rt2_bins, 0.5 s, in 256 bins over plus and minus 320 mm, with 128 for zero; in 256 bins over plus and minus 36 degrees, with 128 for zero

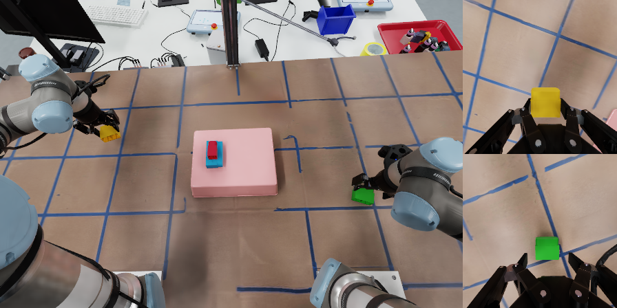R 354 -452 57, 0 0 -100, -33 -94 0, 87. L 593 472 118, 0 0 -100, 34 -94 0, 62. Camera 173 -25 802, 41 5 -91, -1 -100 -5

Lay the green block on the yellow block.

0 128 128 128 128 128 128 0 131 71 139 128 128 109 190
